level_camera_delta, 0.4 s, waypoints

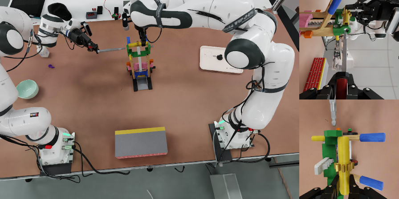R -46 752 705, 2 100 -2, -14 2 99, 22. L -315 762 678, 80 -3 -59, -2 -100 3, 22. Camera 1050, -1 91 42, 100 1 0

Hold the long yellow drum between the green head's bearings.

R501499496500501500478 L500500499500500500478
